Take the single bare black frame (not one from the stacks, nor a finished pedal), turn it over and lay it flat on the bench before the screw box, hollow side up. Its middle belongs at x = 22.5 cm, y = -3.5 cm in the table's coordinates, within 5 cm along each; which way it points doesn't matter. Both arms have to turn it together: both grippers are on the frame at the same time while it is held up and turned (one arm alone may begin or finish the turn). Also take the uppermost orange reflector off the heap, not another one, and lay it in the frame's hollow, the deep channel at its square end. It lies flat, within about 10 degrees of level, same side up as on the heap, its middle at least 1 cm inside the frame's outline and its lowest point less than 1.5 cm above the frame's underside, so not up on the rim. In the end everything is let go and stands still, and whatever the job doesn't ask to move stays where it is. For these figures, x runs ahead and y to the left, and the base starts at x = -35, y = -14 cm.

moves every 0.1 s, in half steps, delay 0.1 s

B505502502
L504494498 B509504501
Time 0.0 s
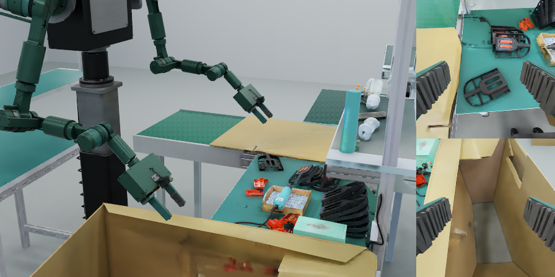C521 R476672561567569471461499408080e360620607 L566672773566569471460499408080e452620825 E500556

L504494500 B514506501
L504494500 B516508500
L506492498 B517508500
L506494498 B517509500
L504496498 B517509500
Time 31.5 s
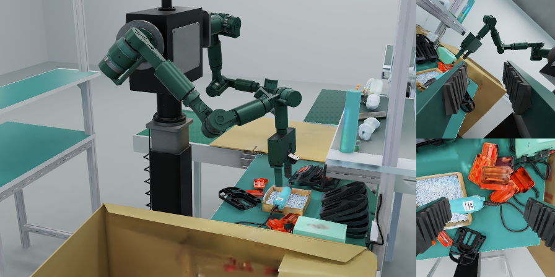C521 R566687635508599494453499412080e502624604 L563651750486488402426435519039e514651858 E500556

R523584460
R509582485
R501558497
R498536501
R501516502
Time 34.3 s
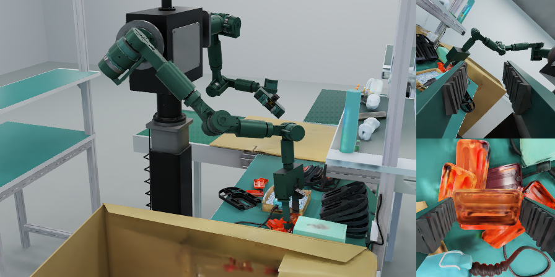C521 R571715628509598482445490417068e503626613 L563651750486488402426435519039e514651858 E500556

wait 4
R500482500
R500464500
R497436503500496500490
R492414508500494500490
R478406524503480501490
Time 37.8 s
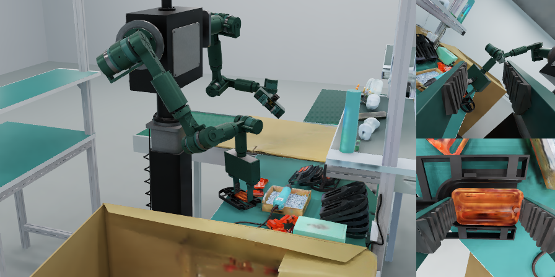C521 R533719673508600505561500421067e487640613 L563651750486488402426435519039e514651858 E500556

R500520500
R501514502
R501510502
R500504500
hold
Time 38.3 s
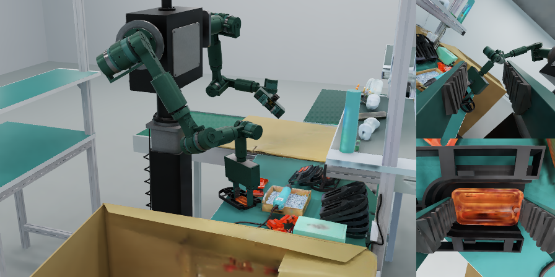C521 R533723674507600505561500421067e486641614 L563651750486488402426435519039e514651858 E500556

hold
hold
R501502502500500500514
R500502500500500500508
R500500500500500500505
hold
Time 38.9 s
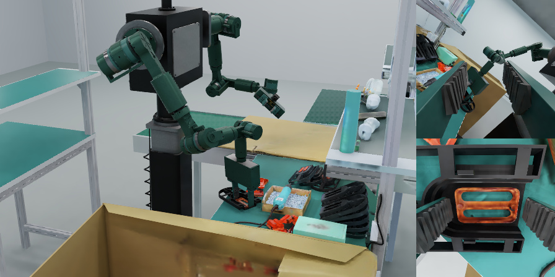C521 R533723674507600505561500421077e486641614 L563651750486488402426435519039e514651858 E500556

hold
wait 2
R500490500
R500478500
R500454500
R499436498
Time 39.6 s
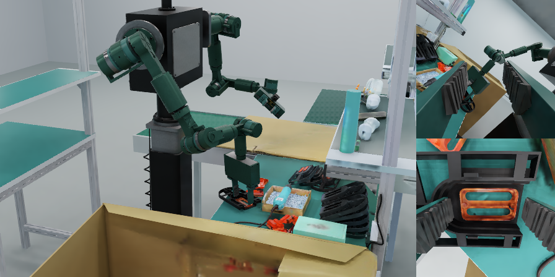C521 R533720674508600506562500421076e487640613 L563651750486488402426435519039e514651858 E500556

R497410488
R492392480
R478402453
R467418429
R469448430e484496440
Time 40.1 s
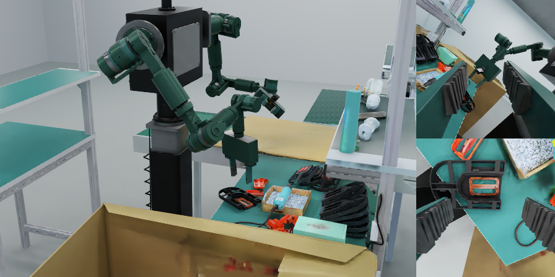C521 R529696668508600506562500422076e491636605 L563651750486488402426435519039e514651858 E500556

R474470446e479502454
R483488470
R495498489
hold
hold
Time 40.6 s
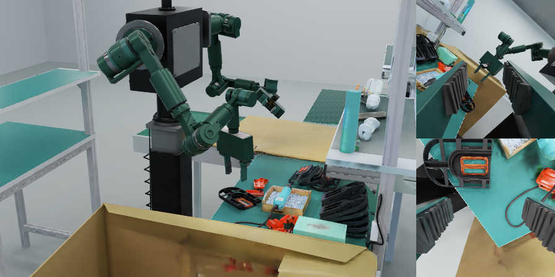C521 R525690658508600505562499422076e488635595 L563651750486488402426435519039e514651858 E500556

hold
hold
hold
hold
hold
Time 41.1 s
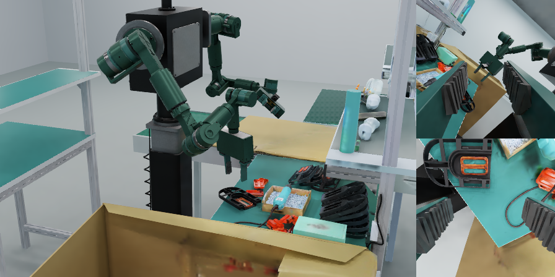C521 R525690658508600505562499422076e488635595 L563651750486488402426435519039e514651858 E500556

hold
hold
hold
hold
hold
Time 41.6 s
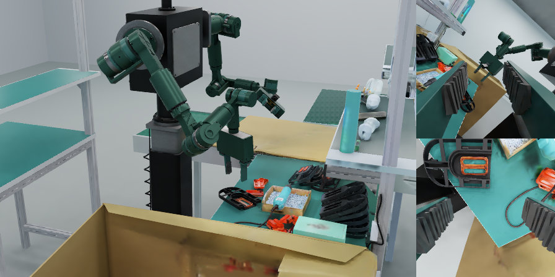C521 R525690658508600505562499422076e488635595 L563651750486488402426435519039e514651858 E500556

done
